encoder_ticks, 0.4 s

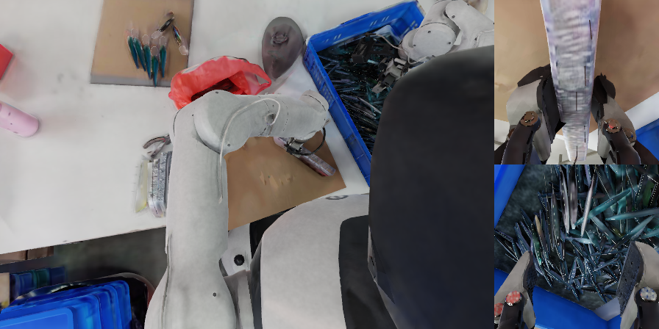R joints -4 -35 8 -85 -10 -20 83, 467 -312 187, 6 7 -100, 78 -63 0, 70. L joints -9 -98 42 -73 -145 40 23, 341 -55 50, -6 -6 -100, 70 -72 0, 23. Camera 107 151 950, 22 -4 -98, -16 -99 0
2002,1648,2134,1079,1936,1821,2990,70,1943,928,2525,1215,401,2505,2304,23

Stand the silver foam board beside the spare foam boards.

2004,1648,2131,1079,1937,1821,2989,70,1909,958,2523,1163,409,2508,2299,11
